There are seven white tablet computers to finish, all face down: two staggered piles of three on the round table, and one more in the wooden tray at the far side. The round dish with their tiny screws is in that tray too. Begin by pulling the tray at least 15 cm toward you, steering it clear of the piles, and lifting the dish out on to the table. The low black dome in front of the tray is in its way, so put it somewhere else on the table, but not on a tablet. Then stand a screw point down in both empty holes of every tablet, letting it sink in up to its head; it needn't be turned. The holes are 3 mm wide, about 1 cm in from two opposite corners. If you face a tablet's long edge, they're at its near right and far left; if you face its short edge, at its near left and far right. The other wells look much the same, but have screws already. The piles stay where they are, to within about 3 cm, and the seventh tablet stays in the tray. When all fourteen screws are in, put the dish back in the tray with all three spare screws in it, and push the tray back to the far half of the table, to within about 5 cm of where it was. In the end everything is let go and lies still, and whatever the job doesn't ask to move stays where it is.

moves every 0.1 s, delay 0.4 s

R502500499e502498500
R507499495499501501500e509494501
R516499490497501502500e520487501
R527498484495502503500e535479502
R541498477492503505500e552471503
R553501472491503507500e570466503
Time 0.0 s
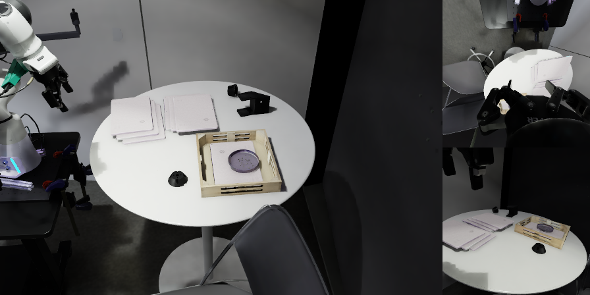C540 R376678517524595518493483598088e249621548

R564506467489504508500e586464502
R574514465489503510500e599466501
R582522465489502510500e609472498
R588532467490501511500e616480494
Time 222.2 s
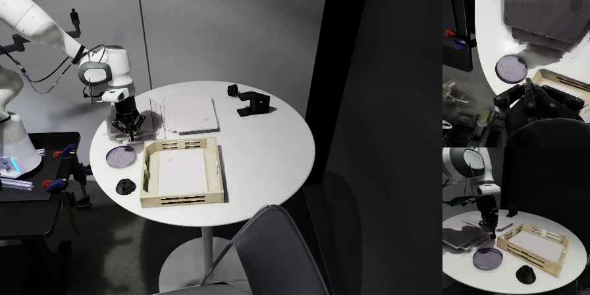C540 R417732538509596473591503541002e310609552

R534496538484503490498
R536496540483503490498
R535496539484503490498
R535497540485502490498
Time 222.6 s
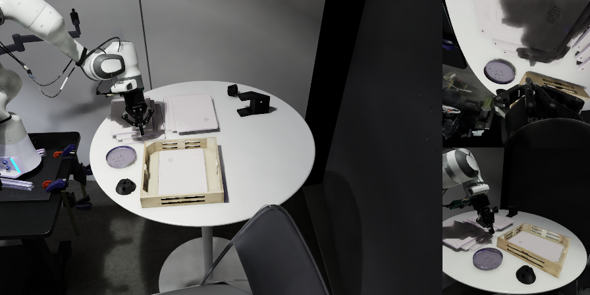C540 R425733549516589458592503540002e317611554

R534497538486502490498
R532496534487502490498
R528496529489502491498
R525495525491502492498
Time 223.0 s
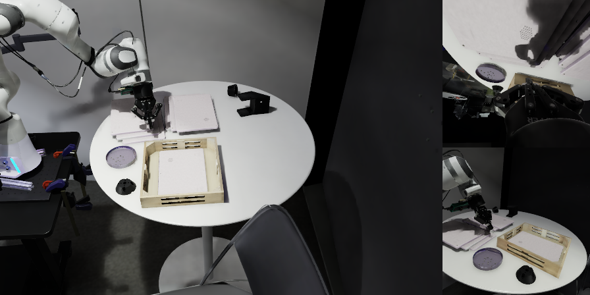C540 R432734559520580443592504539002e328615557

R522495522493501492498
R519493519495501493498
R517493517496501493498
R515492515496501493498
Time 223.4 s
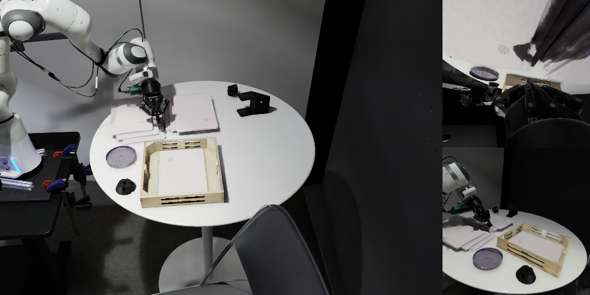C540 R439736567524571433593504537002e337621561

R513491513497500493498
R511493512497500494498
R509494510498500494498
R508494508499500494498
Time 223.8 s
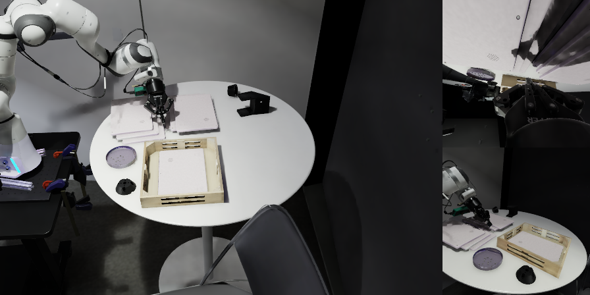C540 R442737571524566429593504536002e343625564

R508494507499500494498
R507492506500500495498
R507490506500500495498
R507489507500500495498
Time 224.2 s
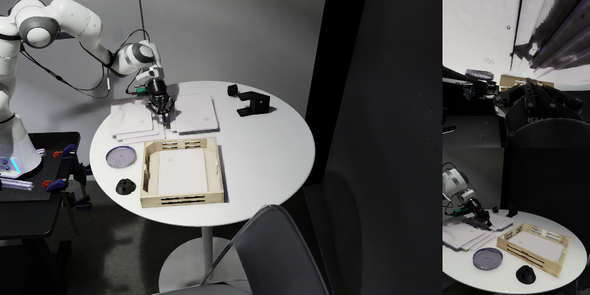C540 R443738573525564428593504536002e345627565

R506488507500500495498
R506488507500500495498
R504490506500500495498
R502492504500500497498
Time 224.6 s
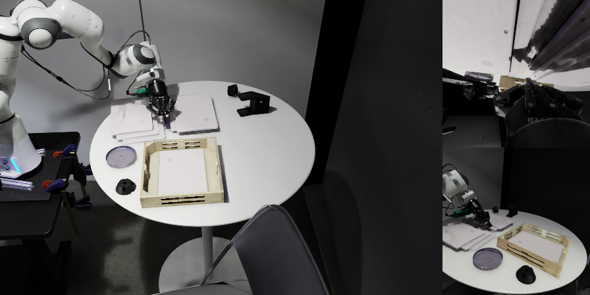C540 R444739573525564427593504536002e346628565

R500495502
R499496500
R499497499
R498498498
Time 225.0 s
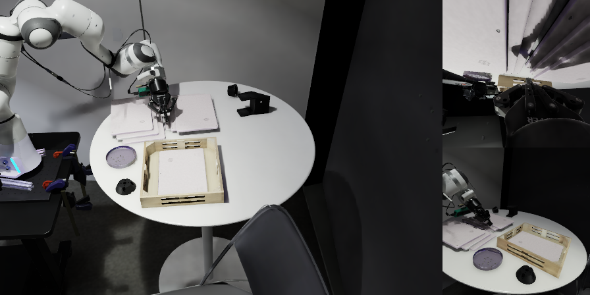C540 R445737574527563427593501536002e346628566

R498498498
R498499499
R498500499
R498501499
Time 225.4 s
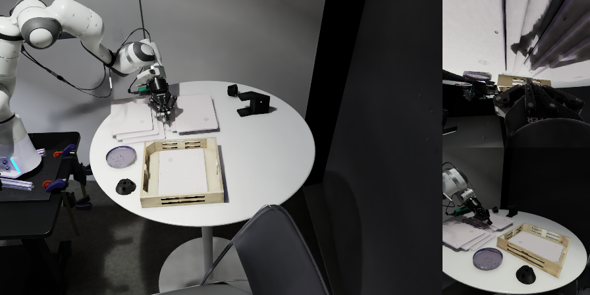C540 R446737575528563427593500536002e346628566

R498501498
R498501498
R498501498
hold
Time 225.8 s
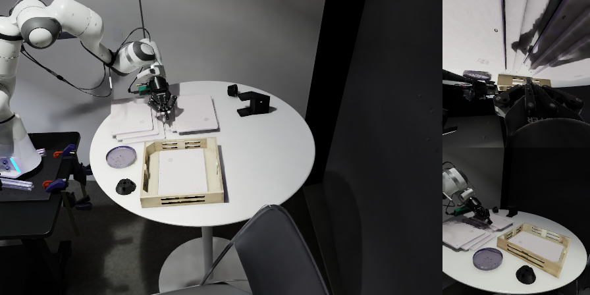C540 R446736575528563427593500536002e345628566

hold
hold
hold
hold
R501506501
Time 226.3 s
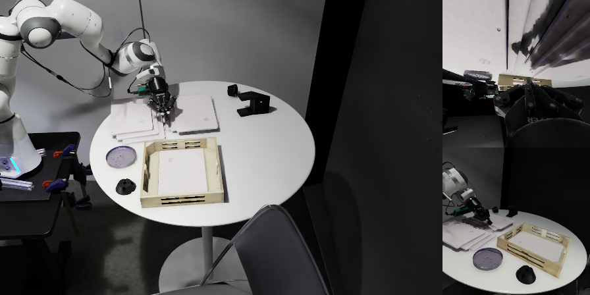C540 R445736574527563427594500535002e345627566

R501510501
R501515501
R502518501
R504517502
R505518502
R506518502
R506519502
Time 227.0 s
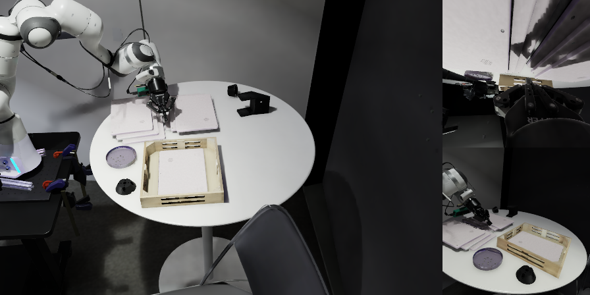C540 R444737574527563427593501536002e345627566

R506517502
R506514502
R507511502
R507509502
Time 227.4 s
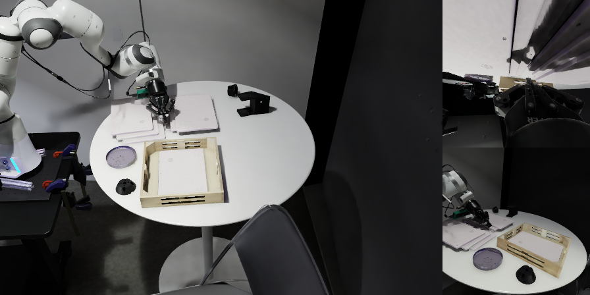C540 R443740574527563427593501536002e346628566

R506507502
R506505502
R505502502
R504500502
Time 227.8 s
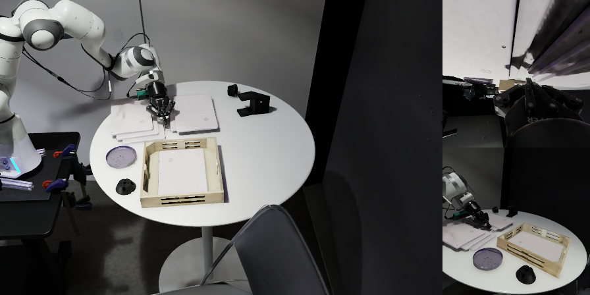C540 R444742574527563427593501536002e347629566

R502500502
hold
hold
hold
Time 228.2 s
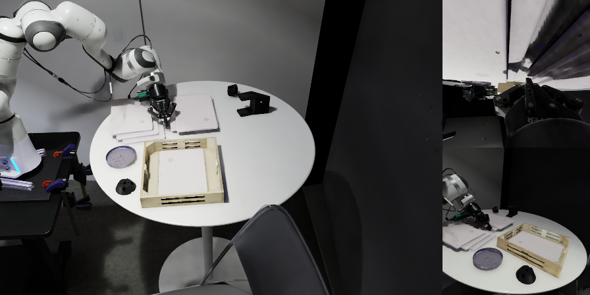C540 R445744574527563428593500536002e348630566

R499500501
hold
R499501500
hold
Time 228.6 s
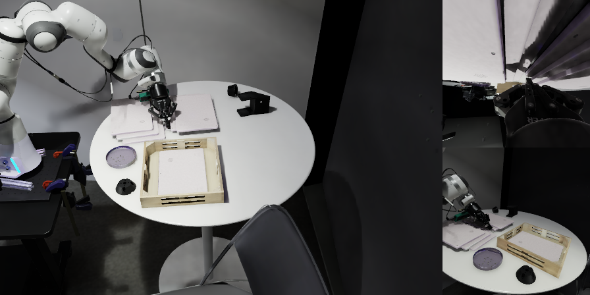C540 R445744574528563428593500536002e349630566

hold
hold
R499501499
hold
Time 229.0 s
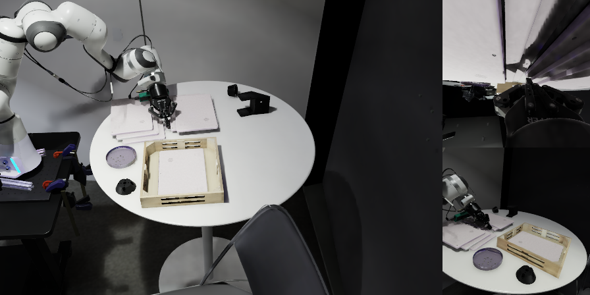C540 R445744575528563428593500536002e348631566

R499501500
hold
R499501500
hold
R499501500
hold
R499501501
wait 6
R500500500499500500514
R500500500499500500505
hold
R501501501500500500495
hold
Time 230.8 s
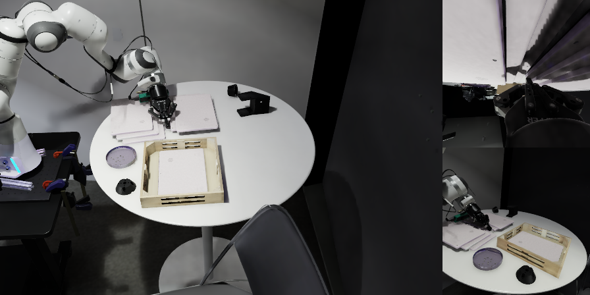C540 R445745575528563428593500536003e349631567

hold
hold
hold
hold
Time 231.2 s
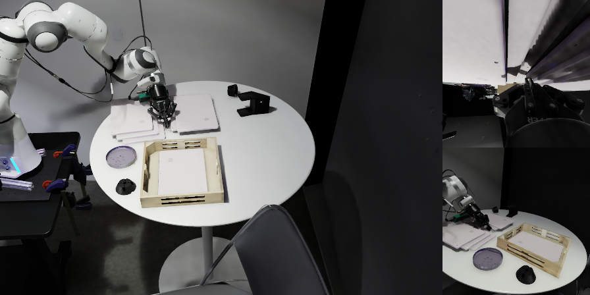C540 R445745575528563427593500536007e349631567

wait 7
R499500499
R498500499
R498500499
R498500499
R497500499
R497499499
R497499499
R496499499
R496499499
R496499499
R496499499
R496499499
R496499499
R497499499
R498499500
R498499500
hold
hold
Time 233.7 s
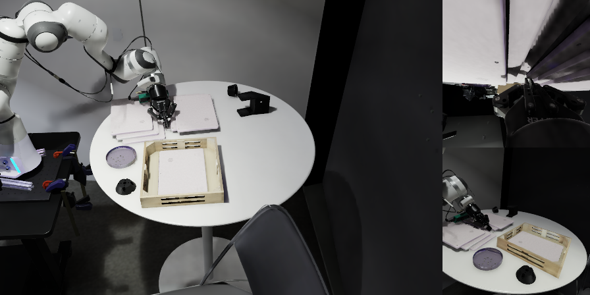C540 R444745575528562427593501536007e349631567

hold
hold
hold
hold
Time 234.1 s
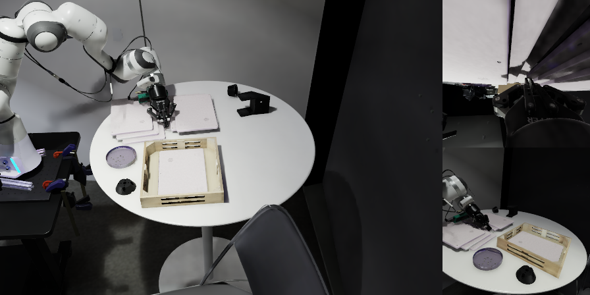C540 R444745575528562427593501536007e349631567

R502491504e497497501
R505474512e492493504
R506466517e489492505
R506470516e491494505
R506479512
R505490508498498501500
R504497505498498502500
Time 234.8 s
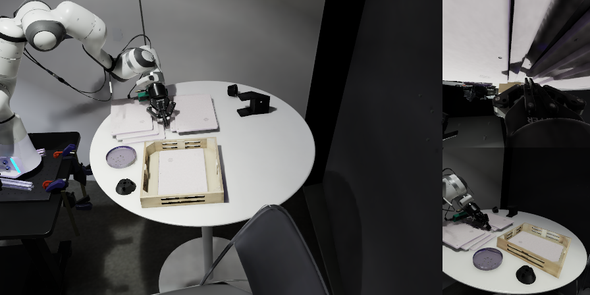C540 R444743575527563427594499535007e348630567

R504500504498498502500
R504500504498498502500
R504500504498499502500
R504500503
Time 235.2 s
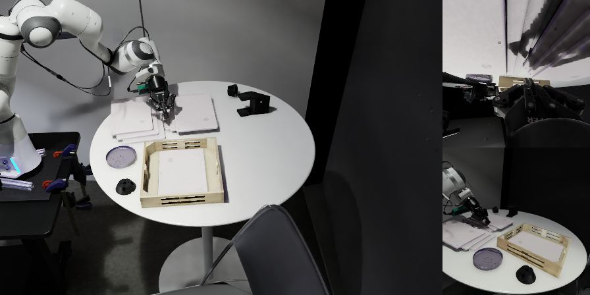C540 R444737578528564428594497535007e345627567

R505500502
R504502501
R503503500
R502503500
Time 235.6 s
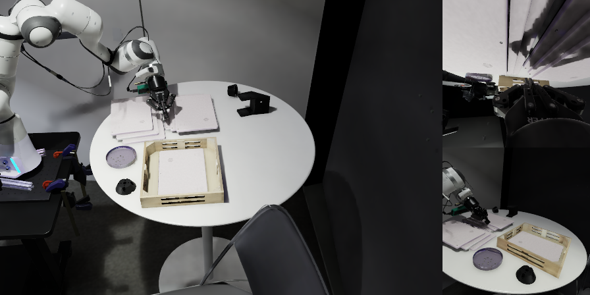C540 R444736579529563428593499536007e345628567

hold
hold
hold
R499498500
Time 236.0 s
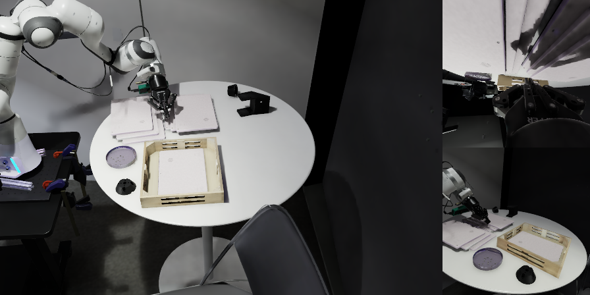C540 R445736579528563427593500536007e345628568

hold
hold
hold
hold
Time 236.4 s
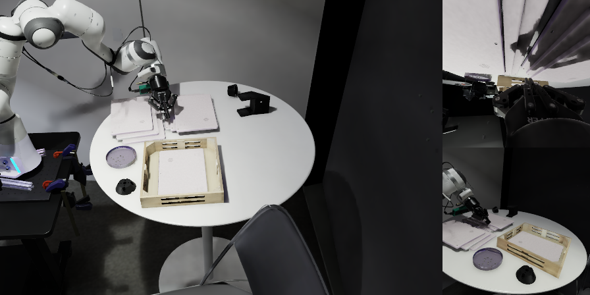C540 R446737579528563427593500536007e346629568

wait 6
R496498495502498500500
R492499491504496501500
R484499479508491504500
R478499469513486506500
R472497459516483507500
R466494454517482508500
R469494464513485506500
R466495466513485506500
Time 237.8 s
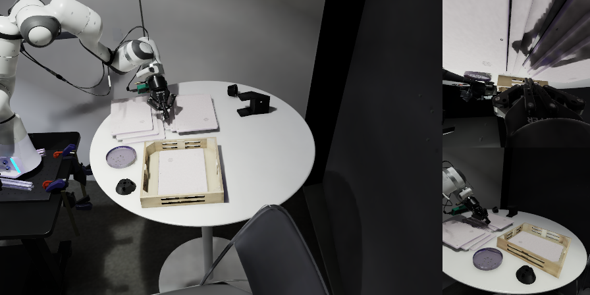C540 R444736577529566430592501540007e343626566

R465497469514484508500
R471499476511487506500
R471497471511486507500
R471497469512484508500
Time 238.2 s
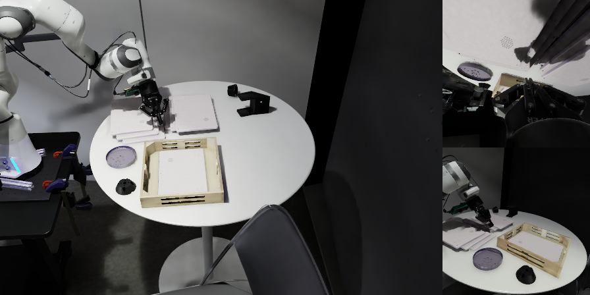C540 R439735565533577445585501553007e330617557

R476499476511486507500
R475497470511486507500
R473497469511484509500
R477498476509487507500
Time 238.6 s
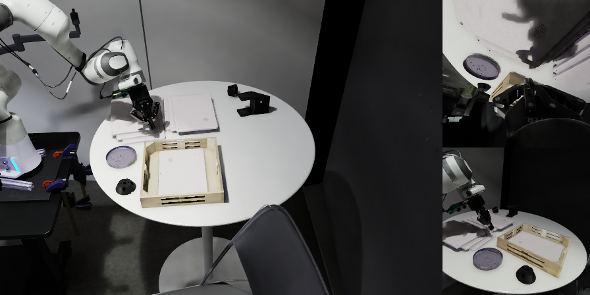C540 R432734557532585459577502564007e319612554

R476497471508486507500
R474498469509484509500
R480499475507487507500
R478498471507486508500
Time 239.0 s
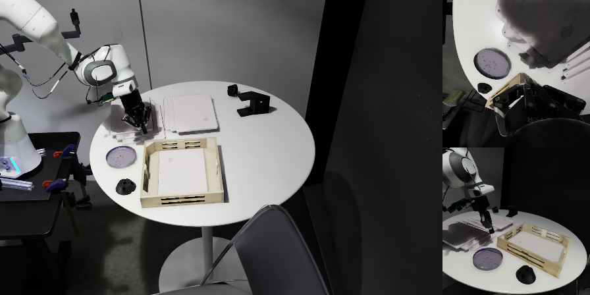C540 R425734549527593473567502574007e311610553

R476499472507485510500
R478499477506488509500
R480500478505488510500
R483502481504488510500
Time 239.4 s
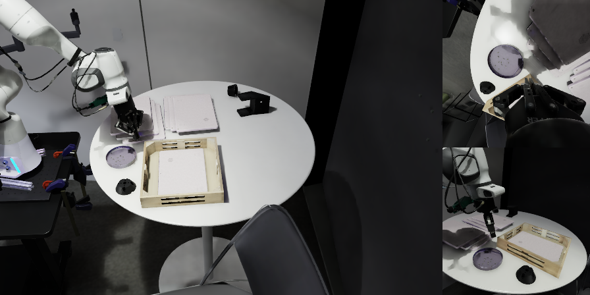C540 R419733540521597485556500583007e306609552

R486503483504488510500
R492503487503492508500
R496506490503494507500
R499510493502495506500
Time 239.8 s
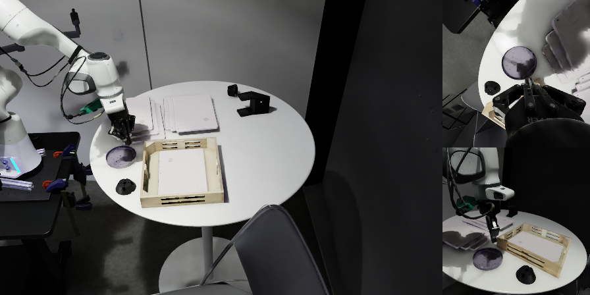C540 R413733532513599493545500589007e304608550

R501514494502495506500
R502515494502496506500
R503516494501497505500
R505515495501498503500
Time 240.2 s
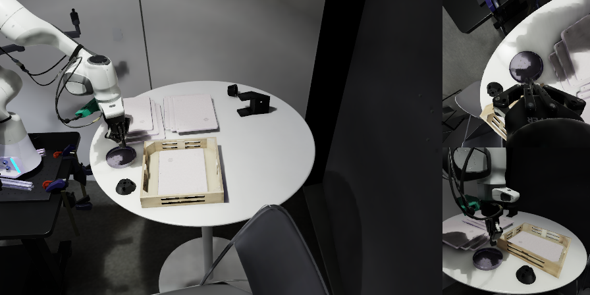C540 R409733529506600498537500593007e304608549

R505513495
R505511496
R506509496
R506507496
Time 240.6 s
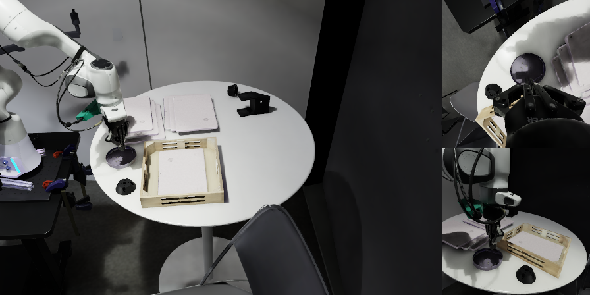C540 R408735528502600499532500595007e307609549

R507506496
R507505495
R507505495
R507505495
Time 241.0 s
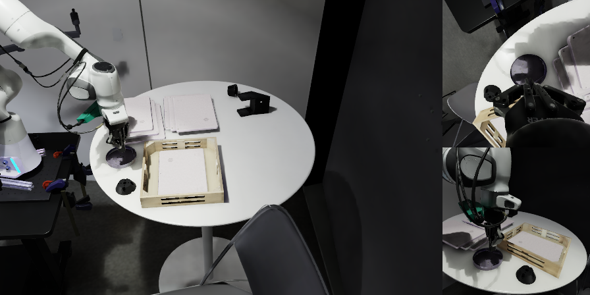C540 R407737528500600500531500595007e309609548

R506505496
R505505497
R503503499
hold
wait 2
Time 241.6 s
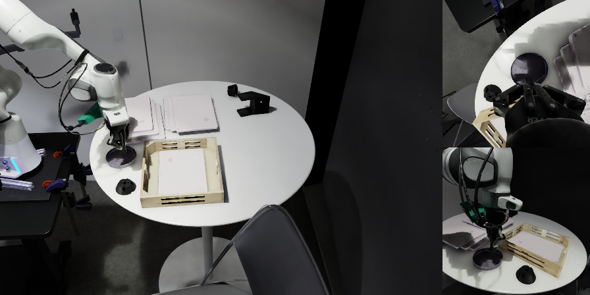C540 R408738527500600500532500595007e310609548

R499498500
R499498500
R499498500
R499498500
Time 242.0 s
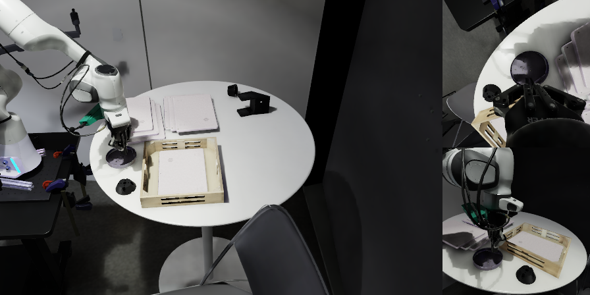C540 R409739527500600500532500595007e311610547

R498498500
R498498500
R498498500
R498499500
R498499500
R498500500
R498500500
R497501500
R497501500
R498501500
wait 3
R500508500
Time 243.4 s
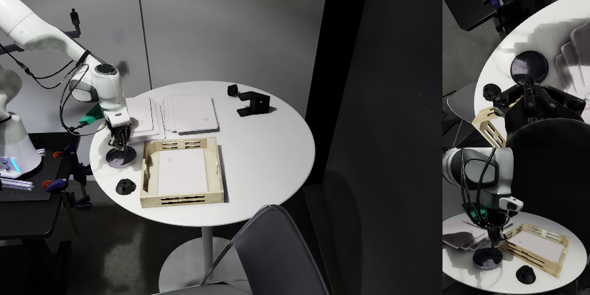C540 R409739527501600500532500595007e311609548

R500514500500501500500
R500519500
R502520499
R504520499
R505519499
R506518499
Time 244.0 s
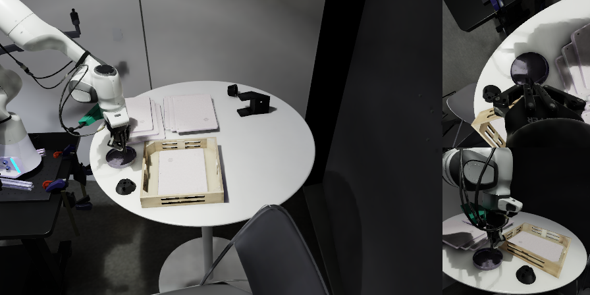C540 R408740527500600500532500595007e311609548

R506515499
R506512499
R506509499
R506507499
